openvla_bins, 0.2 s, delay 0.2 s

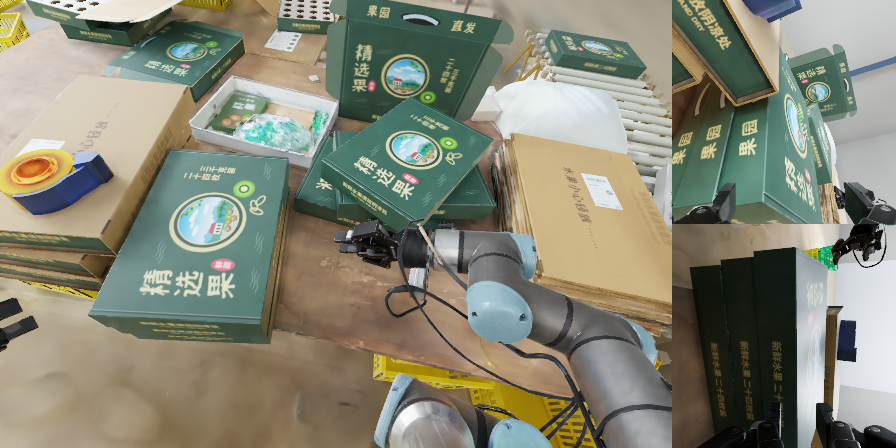R 15 37 618, -92 -5 38, -28 -58 -76, 33. L -486 141 491, 67 -36 65, 45 -50 -74, 87. Camera 767, 8 -58 -81

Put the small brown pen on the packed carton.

129 128 127 128 128 128 94 128 128 128 128 128 128 255
